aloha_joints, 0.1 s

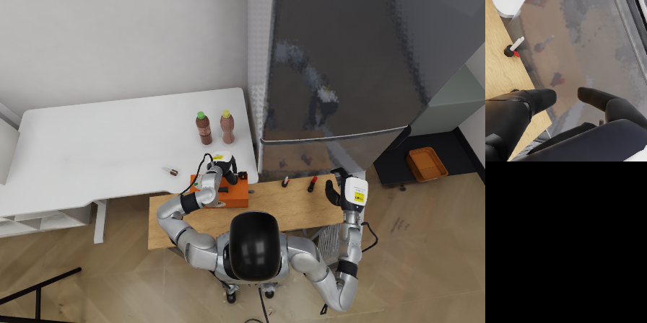R joints 45 -37 -36 -22 -15 -16 -7, 283 -313 221, 77 38 -52, 64 -35 69, 26, tips -19 102 187, -19 141 195, -18 101 111, -37 101 107, -57 105 101. L joints -47 49 -51 -33 17 71 -40, 343 47 139, -6 -49 -87, 100 4 -9, 12, tips 9 106 187, 11 134 191, 12 102 112, 31 108 109, 50 113 101. Camera -112 24 1120, 46 -1 -89, -3 -100 -1
[-0.828, 0.850, -0.886, -0.569, 0.295, 1.243, -0.694, 0.12, 0.009, 0.106, 0.187, 0.011, 0.134, 0.191, 0.012, 0.102, 0.112, 0.031, 0.108, 0.109, 0.050, 0.113, 0.101, 0.778, -0.643, -0.625, -0.380, -0.265, -0.272, -0.122, 0.25, -0.019, 0.102, 0.187, -0.019, 0.141, 0.195, -0.018, 0.101, 0.111, -0.037, 0.101, 0.107, -0.057, 0.105, 0.101]

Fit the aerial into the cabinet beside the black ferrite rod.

[-0.840, 0.838, -0.907, -0.553, 0.301, 1.256, -0.695, 0.00, 0.009, 0.106, 0.187, 0.011, 0.134, 0.191, 0.012, 0.102, 0.112, 0.031, 0.108, 0.109, 0.050, 0.113, 0.101, 0.778, -0.643, -0.625, -0.380, -0.265, -0.272, -0.122, 0.27, -0.019, 0.103, 0.187, -0.019, 0.141, 0.195, -0.018, 0.101, 0.111, -0.038, 0.101, 0.107, -0.057, 0.105, 0.101]
